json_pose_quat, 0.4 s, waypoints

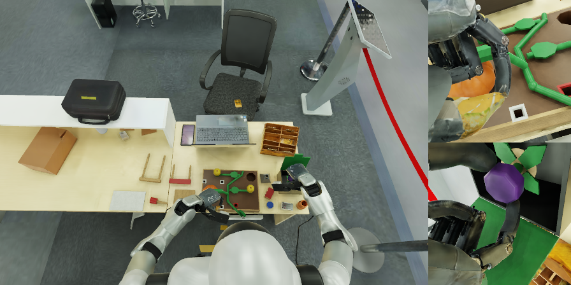R 452 -384 108, 3 -22 -98, 95 30 -4, 33, tips 27 108 126, 18 149 137, 2 107 74, -20 110 78, -39 109 74. L 312 16 133, -26 -30 -92, -84 53 7, 0, tips 56 -122 107, 53 -130 124, 28 -105 68, 7 -114 72, -12 -119 68. Camera 79 48 1291, 46 -1 -89, -4 -100 -1
{"right": {"position": [0.452, -0.384, 0.108], "rotation": [0.074, 0.584, 0.804, -0.081], "gripper": 0.033, "thumb": [0.027, 0.108, 0.126], "index": [0.018, 0.149, 0.137], "middle": [0.002, 0.107, 0.074], "ring": [-0.020, 0.110, 0.078], "little": [-0.039, 0.109, 0.074]}, "left": {"position": [0.312, 0.016, 0.133], "rotation": [0.189, 0.479, -0.854, 0.068], "gripper": 0.000, "thumb": [0.056, -0.122, 0.107], "index": [0.053, -0.130, 0.124], "middle": [0.028, -0.105, 0.068], "ring": [0.007, -0.114, 0.072], "little": [-0.012, -0.119, 0.068]}}

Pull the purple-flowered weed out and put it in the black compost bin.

{"right": {"position": [0.451, -0.382, 0.084], "rotation": [0.071, 0.581, 0.807, -0.082], "gripper": 0.000, "index": [0.018, 0.149, 0.136]}, "left": {"position": [0.313, 0.016, 0.133], "rotation": [0.189, 0.480, -0.854, 0.068], "index": [0.053, -0.129, 0.124]}}
